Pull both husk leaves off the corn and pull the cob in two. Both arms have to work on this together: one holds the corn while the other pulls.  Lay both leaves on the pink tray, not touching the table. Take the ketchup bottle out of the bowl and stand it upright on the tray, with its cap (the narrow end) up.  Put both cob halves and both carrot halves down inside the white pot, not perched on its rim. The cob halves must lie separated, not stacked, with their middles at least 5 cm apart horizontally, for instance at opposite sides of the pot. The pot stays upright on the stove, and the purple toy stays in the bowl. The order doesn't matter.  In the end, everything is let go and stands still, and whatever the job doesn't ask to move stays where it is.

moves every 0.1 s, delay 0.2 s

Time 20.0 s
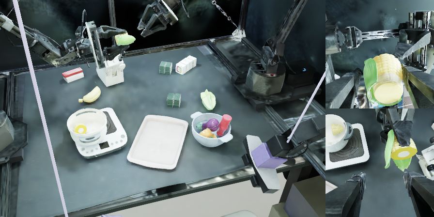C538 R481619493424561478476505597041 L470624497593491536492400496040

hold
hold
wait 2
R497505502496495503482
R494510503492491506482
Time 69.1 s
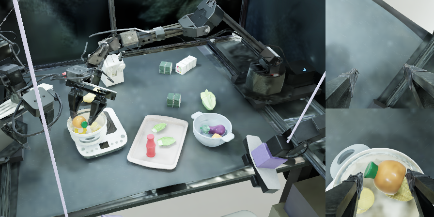C538 R439663436471572437409500542047 L427637392519597485441499420048

R507516493500499497490
R507514493499499497490
R506513494500499497490
R503509497
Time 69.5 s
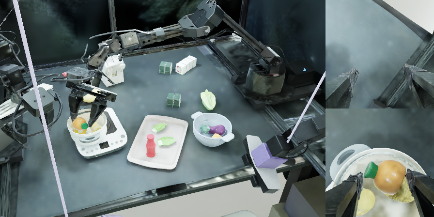C538 R440665435472572437409501542047 L427637392519597485441499420048

R501504500
hold
hold
hold
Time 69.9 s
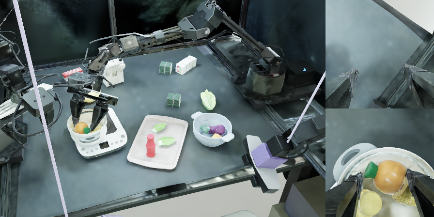C538 R441667434473573437409502541047 L427637392519597485441499420048

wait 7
R500500500500500500514
R499499500500500500507
R500500500500500500505
hold
R499498500
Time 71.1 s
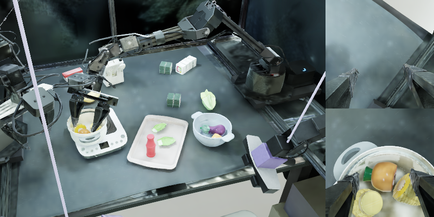C538 R441668434474573437409503541054 L427637392519597485441499420048

R499498500
R499498500
R501488504
R503478508
R503463508
R501449508
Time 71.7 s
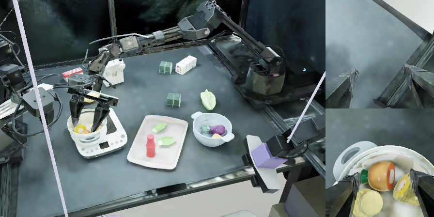C538 R442667434475573437409503541054 L427637392519597485441499420048

R514448509501503497500
R528451510504506494500
R550469510507509490500
R565490510510511487500
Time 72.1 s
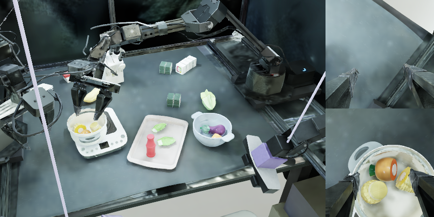C538 R447655438476576439411508545054 L427637392519597485441499420048

R574501506511510487500
R576504505511509489500
R575506508511509492500
R574508510511508494500
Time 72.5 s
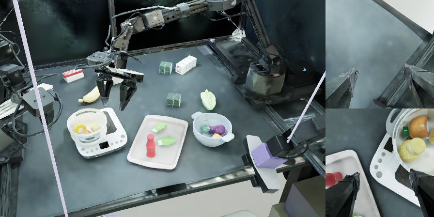C538 R471654442483586452421516559054 L427637392519597485441499420048

R574509510511506495500
R574510510510505497500
R574511511510503499500
R574512510509502500500
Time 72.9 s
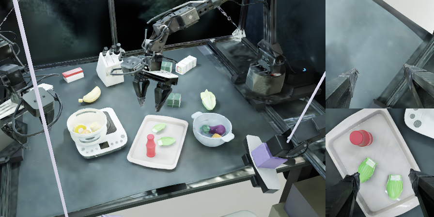C538 R494657445485592463428515568054 L427637392519597485441499420048

R574514510508499501500
R573514511507498502500
R572515512506495504500
R573516511505492505500
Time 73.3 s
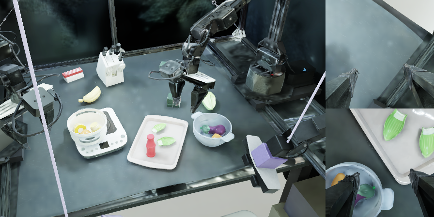C538 R523660448483595473431508572054 L427637392519597485441499420048

R547512508504494503500
R521509505503496501500
R504507505
R501507504
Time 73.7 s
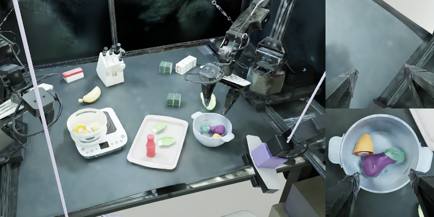C538 R541662450480595475426503568054 L427637392519597485441499420048

R501507503
R501506503
R501505503
R500504501
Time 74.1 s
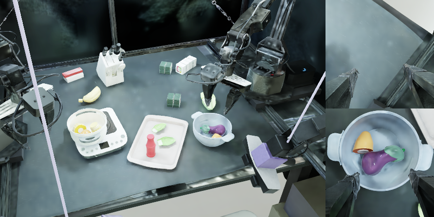C538 R541663451480595475426502568054 L427637392519597485441499420048

R500503500
R500502501
hold
hold
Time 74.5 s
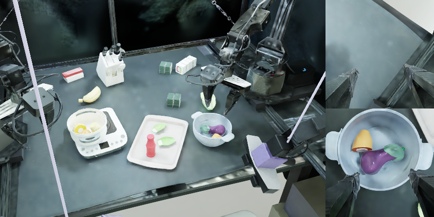C538 R541664451481595476426502568054 L427637392519597485441499420048

hold
R499507494504494490492
R498514489509487481492
R495514484507484475495
R495514481503484472500
R495513480497484471500
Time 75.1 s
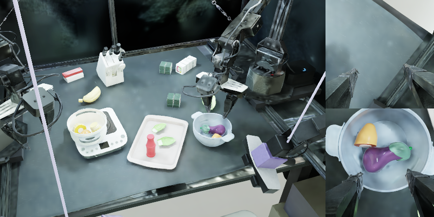C538 R542669449502599484419511557046 L427637392519597485441499420048

R495511480493485471500
R495504486493491482500
R497498491496497492500
R498494493497499498500
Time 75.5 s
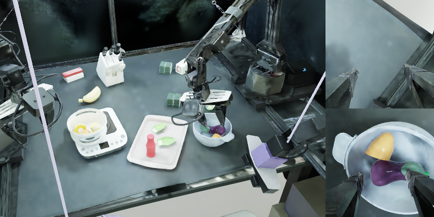C538 R541675445537592485418539542046 L427637392519597485441499420048

R499494495
R498494495
R498494495
R498495497
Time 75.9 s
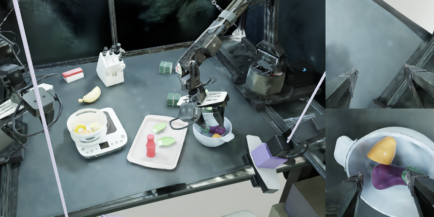C538 R541675444539591484419542541046 L427637392519597485441499420048

R499497499
R499498499
R500498499
R499498499
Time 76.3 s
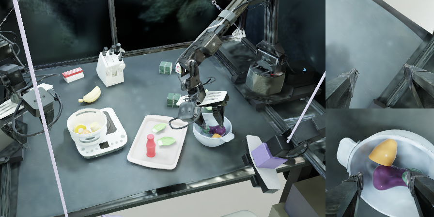C538 R540674443539591484418542540046 L427637392519597485441499420048

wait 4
R503507499491503502500
R506515499482505503500
R507519500486506502500
R508519500494505500500
R511519497
R512520497
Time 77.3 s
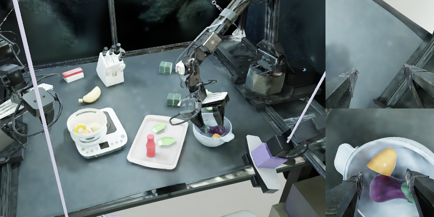C538 R541677442534588467418545536046 L427637392519597485441499420048

R512516499
R510512501502499497500
R509509503502499497500
R508509503502499497500
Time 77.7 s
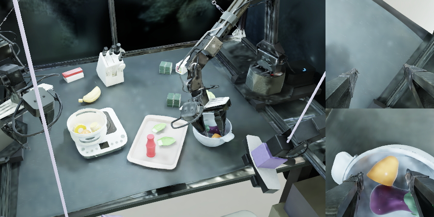C538 R542681440533588465418545536046 L427637392519597485441499420048

R508509503502499498500
R508509503502500498500
R507506502
R504504501
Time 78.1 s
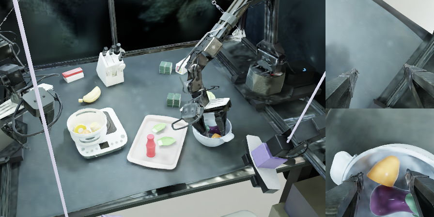C538 R543682440534588466419545536046 L427637392519597485441499420048

R502502501
R502502501
hold
hold
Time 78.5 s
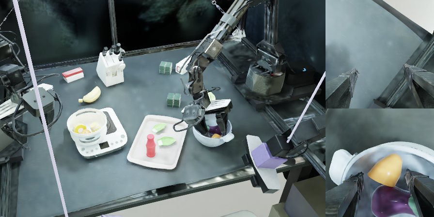C538 R544683441534588467419546537045 L427637392519597485441499420048

hold
hold
hold
R500500500500500500460
R500499499500499500460
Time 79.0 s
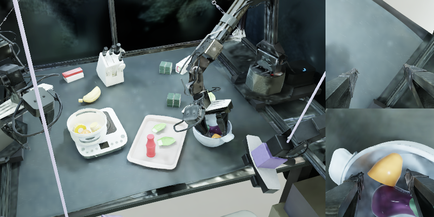C538 R544683441534588467419546537045 L427637392519597485441499420048

R499499500500500500465
R499500500500500500467
R500500500500500500467
R500500500500500500467
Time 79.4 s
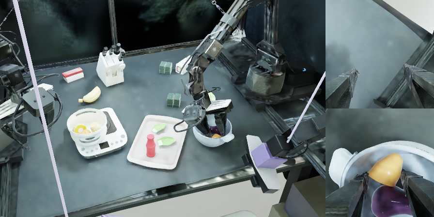C538 R544683441535588467419546537034 L427637392519597485441499420048

R500500500
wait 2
R495486502
R490472506
R487448504
R486431502498500503490
R467437501498499509490
R447451501499498515490
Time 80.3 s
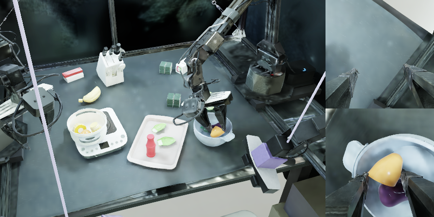C538 R543670442537587468420547537034 L427637392519597485441499420048

R430467502500497519490
R423477502500497520490
R422484503501496520490
R420485504502496520490
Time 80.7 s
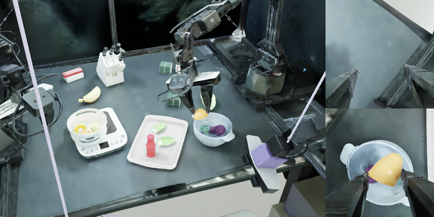C538 R523658442521593470411531533034 L427637392519597485441499420048

R420485503503495521490
R419485503503495521490
R419483504504495521490
R419482504504496521490
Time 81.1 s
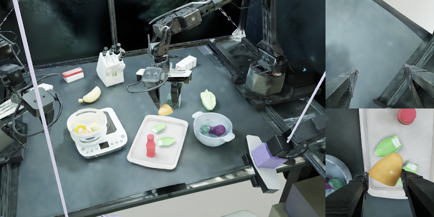C538 R497655442502597475404509527034 L427637392519597485441499420048

R420481505504496522490
R419480505504496522490
R419479506505497523490
R420478505505497523490
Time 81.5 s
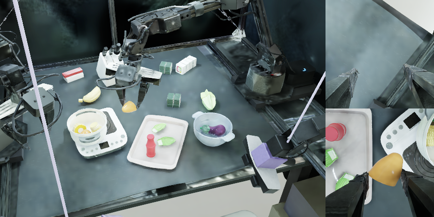C538 R470652443481596480403485520034 L427637392519597485441499420048

R446481506503499516490
R473483505501500509490
R488484505499501505490
R492485504499501504490
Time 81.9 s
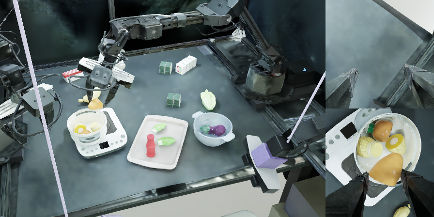C538 R451650443466593484406468516034 L427637392519597485441499420048

R494487504499501503490
R494486504499501504490
R496489503
R497490503
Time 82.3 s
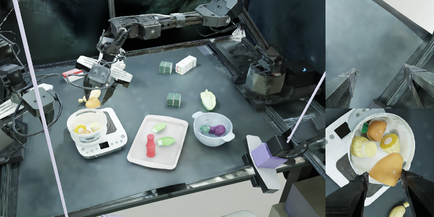C538 R450649444464592484407467516034 L427637392519597485441499420048

R498491502
R499492501
R500493500
R500494499
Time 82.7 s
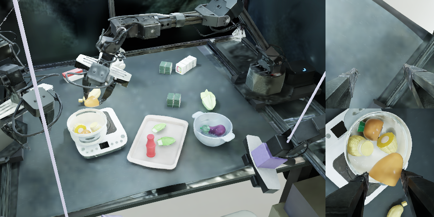C538 R449648444463592484408466516034 L427637392519597485441499420048

R500497499
hold
hold
hold
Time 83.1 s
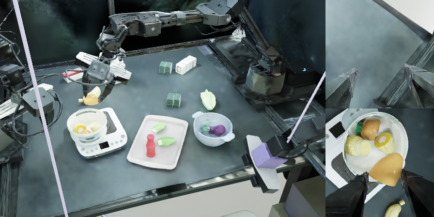C538 R449647444462591484408465517034 L427637392519597485441499420048

hold
R496516513489513490490
R492532525477526480490
R488547523482522482490
R487556513491512488490
R493548495497503494490
R498540485498500496490
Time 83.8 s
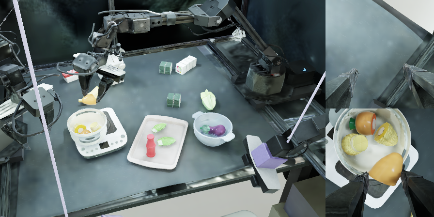C538 R446654451471592474411483542034 L427637392519597485441499420048

R501528489499500497490
R503520492
R504515493
R504515495500500497490
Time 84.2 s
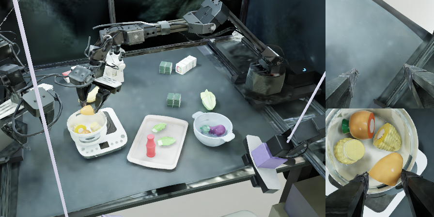C538 R444662450472592472411486544034 L427637392519597485441499420048

R504515495500500497490
R504513495
R503508497
R502504499
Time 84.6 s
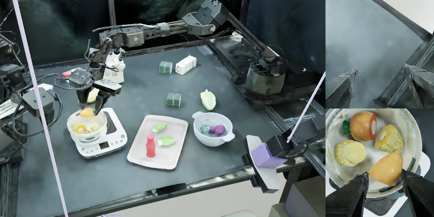C538 R444665449473592472411487544034 L427637392519597485441499420048

R502504500
R501503501
hold
hold
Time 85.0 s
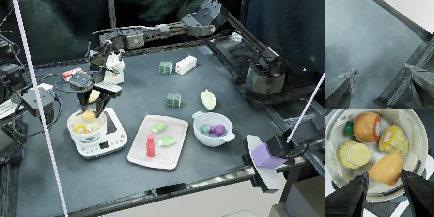C538 R445666448474592472411488544034 L427637392519597485441499420048

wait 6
R499499501500500500514
R499498501500500500508
R499499500500500500506
R499498499
